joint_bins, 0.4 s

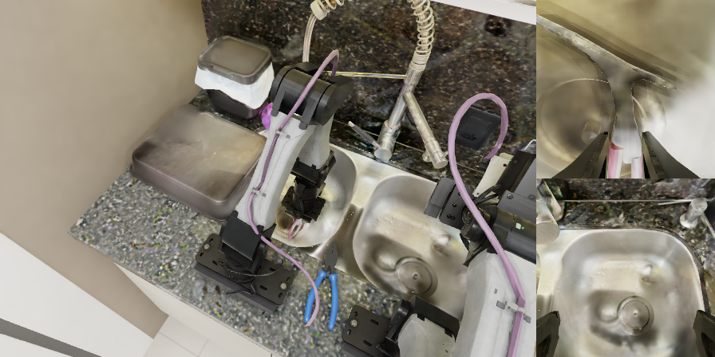R joints -5 39 37 -43 -4 -3, 232 -168 357, 71 0 -71, 0 -100 0, 89. L joints -6 131 41 0 -1 -7, 251 136 21, 0 1 -100, 2 -100 -1, 21. Camera -200 -4 876, 51 27 -82, 47 -88 0

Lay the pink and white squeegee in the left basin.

128 128 128 128 128 128 254 128 128 128 128 128 128 0
